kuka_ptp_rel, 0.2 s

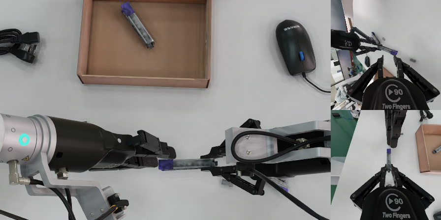R joints 93 -50 -79 55 -58 -71 3, 404 -66 68, 0 67 -74, 100 0 0, 16. L joints -99 53 84 -72 65 62 52, 411 12 94, 3 -64 -77, -24 74 -62, 36. Camera 299 -2 847, 25 1 -97, 0 -100 -1

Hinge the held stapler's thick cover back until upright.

R: PTP_REL {A1 -0.03, A2 -0.07, A3 0.02, A4 -0.10, A5 0.05, A6 -0.12, A7 -0.20}
R: GRIP(0.0)
L: PTP_REL {A1 2.27, A2 -0.98, A3 0.24, A4 5.60, A5 -6.30, A6 0.93, A7 -11.22}
L: GRIP(36.3)
